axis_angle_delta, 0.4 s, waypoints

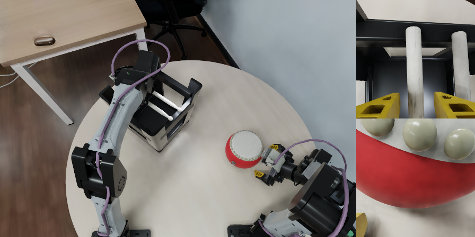R 254 -301 34, 59 50 -63, 78 -57 26, 94. L 460 161 217, 48 25 -84, 73 -65 22, 29. Camera -34 17 889, 50 0 -87, -4 -100 -2

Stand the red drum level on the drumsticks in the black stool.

right position: 0.0 0.0 0.0; gripper: 9.4
left position: -2.3 -3.5 3.9; rotation: 0.32 0.00 -0.95 16.4; gripper: 4.2
